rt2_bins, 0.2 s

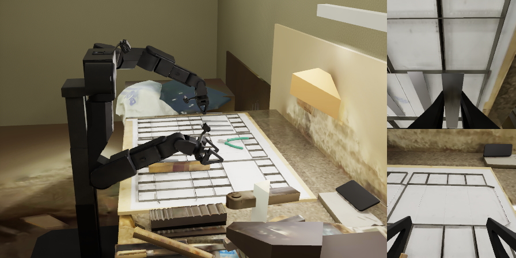R 442 -240 108, 93 -3 -37, -2 -100 2, 100. L 510 515 41, 14 -2 -99, 3 100 -2, 21. Camera 129 -1758 781, 13 93 -34, 99 -14 0

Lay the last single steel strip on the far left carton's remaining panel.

0 128 128 128 128 128 128 1 131 132 125 128 128 128 255
